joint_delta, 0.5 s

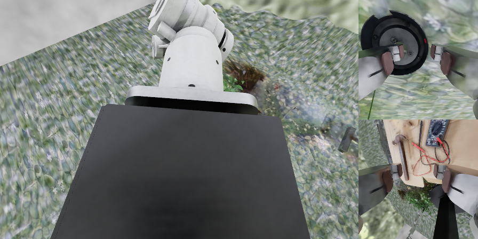R joints 66 58 99 92 -16 47 48, 519 -312 863, 35 30 -89, -68 -57 -46, 101. L joints -53 -42 145 -45 -37 -8 88, -128 819 24, -10 6 -99, -86 50 12, 88. Torso joints 27. Base. Head 95 62. Camera -4 64 1236, -4 47 -88, 100 9 0

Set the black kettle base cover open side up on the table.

R500500500500500500500499 L486494525523500486486499 B500500500 E500500
